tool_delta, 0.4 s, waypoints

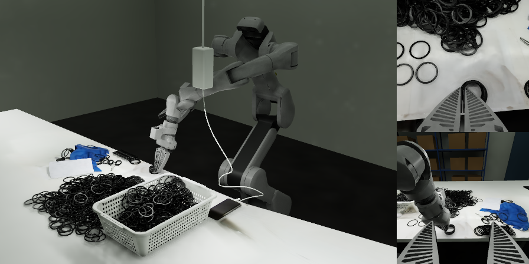R -150 662 2018, -62 38 -69, -74 2 67, 119. L -194 859 1829, -27 94 -22, -69 -3 72, 5. Camera 879, 0 34 94, 100 0 0

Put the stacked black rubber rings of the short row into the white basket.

L562418434505507493495
